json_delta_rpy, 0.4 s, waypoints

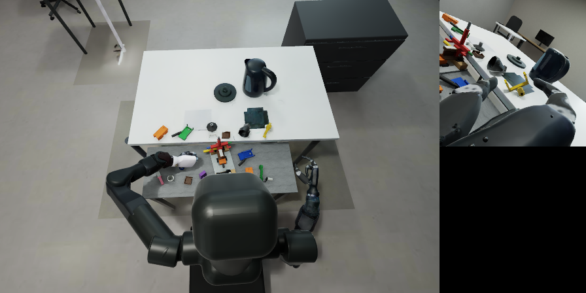R 354 -357 155, 75 66 -3, 58 -64 51, 45, tips -1 95 168, -4 160 182, -10 98 117, -31 99 119, -48 100 120. L 471 197 -1, 85 -16 -50, -42 -79 -45, 39, tips -7 109 158, -6 171 168, 8 110 110, 33 113 109, 41 114 111. Camera 40 24 1092, 40 1 -92, -2 -100 -2

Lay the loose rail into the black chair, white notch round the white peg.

{"right": {"position": {"x": 0.0, "y": -0.2, "z": 0.2}, "grip": 0.56, "thumb": {"thumb_x": 0.0, "thumb_y": 0.1, "thumb_z": 0.0}, "index": {"index_x": 0.0, "index_y": -0.5, "index_z": 0.0}}, "left": {"position": {"x": -3.2, "y": 35.6, "z": 1.5}, "rotation": {"roll": -8.8, "pitch": 9.9, "yaw": 24.2}, "grip": 0.50, "thumb": {"thumb_x": 0.0, "thumb_y": 0.1, "thumb_z": 0.0}, "index": {"index_x": 0.0, "index_y": -0.1, "index_z": 0.0}}}
